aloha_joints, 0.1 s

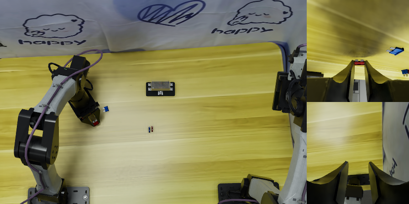R joints -13 76 97 -82 -3 -6, 245 -359 290, 49 -5 -87, -10 -100 0, 35. L joints -12 111 70 -60 11 -43, 253 197 21, -22 -14 -96, 53 -85 1, 18. Camera -21 2 1338, 25 -1 -97, -2 -100 0
[-0.216, 1.946, 1.229, -1.042, 0.187, -0.758, 0.20, -0.223, 1.320, 1.697, -1.430, -0.061, -0.106, 0.41]

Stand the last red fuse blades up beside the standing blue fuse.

[-0.300, 1.791, 1.222, -1.056, 0.058, -0.793, 0.00, -0.223, 1.320, 1.697, -1.430, -0.061, -0.106, 0.42]
